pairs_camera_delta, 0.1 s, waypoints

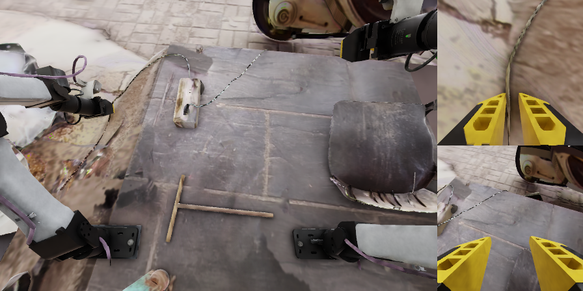R 320 -227 408, -16 -33 93, 97 -22 9, 58. L -433 -138 705, 25 -5 97, 96 -14 -25, 19. Camera 548, 0 -39 -92

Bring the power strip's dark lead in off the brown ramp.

R: position x=+0 y=+0 z=+0 rotation rx=-0.2 ry=-0.1 rz=-0.1 grip=-1 | L: position x=+0 y=-1 z=+13 rotation rx=+0.4 ry=-1.0 rz=-0.6 grip=-1
